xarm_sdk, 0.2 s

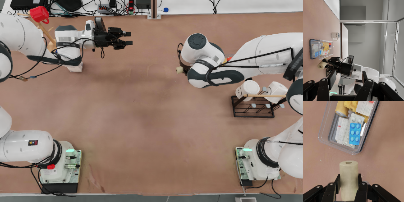R 463 -153 124, 24 -2 -97, -92 -31 -22, 38. L 530 134 305, 2 -100 0, 0 0 100, 61. Camera -85 18 1038, 36 1 -93, 0 -100 -2
right.set_servo_cartesian([463.2, -152.7, 124.1, -167.1, -5.1, -72.5])
right.set_gripper_position(366)
left.set_servo_cartesian([529.7, 134.4, 305.0, 89.9, 0.2, 1.0])
left.set_gripper_position(581)

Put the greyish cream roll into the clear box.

right.set_servo_cartesian([487.3, -179.6, 131.0, -164.4, -4.3, -77.2])
right.set_gripper_position(0)
left.set_servo_cartesian([529.9, 134.4, 304.9, 89.9, 0.1, 1.0])
left.set_gripper_position(577)
